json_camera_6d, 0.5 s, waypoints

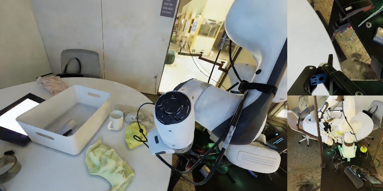R 147 232 473, 27 61 74, 78 31 -54, 69. Camera 594, 14 -84 -53
{"arm": {"position": [0.147, 0.232, 0.473], "rotation": [0.558, -0.729, 0.397, 0.784, 0.305, -0.540], "gripper": 0.069}}

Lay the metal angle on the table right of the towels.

{"arm": {"position": [0.275, 0.307, 0.490], "rotation": [0.736, -0.677, -0.014, 0.471, 0.527, -0.707], "gripper": 0.068}}
